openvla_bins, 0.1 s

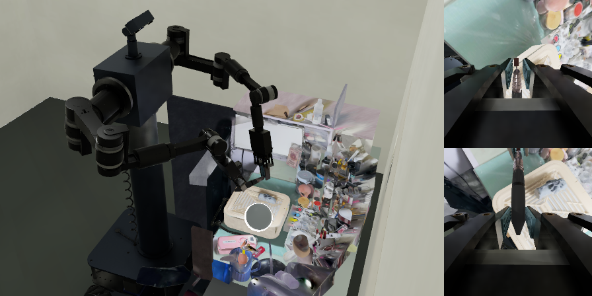R 79 157 1867, 39 58 72, 58 45 -68, 25. L 186 117 1934, 16 92 35, 57 20 -80, 17. Camera 1321, 0 -83 -56

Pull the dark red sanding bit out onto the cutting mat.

128 128 128 128 128 128 0 129 127 129 128 128 128 58
